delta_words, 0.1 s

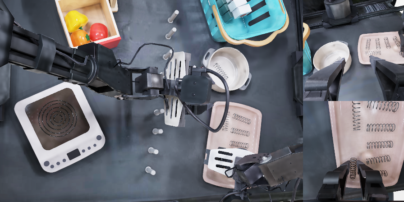R 341 696 -67, 1 100 1, 98 0 -20, 14. L 267 590 83, 94 34 0, -5 14 -99, 41. Camera 715, 22 97 10, 98 -22 0

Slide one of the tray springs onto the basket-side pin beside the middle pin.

R right 1 up 7 away 1 tipnear 2 cw 3 tipleft 3 close 14 L close 1
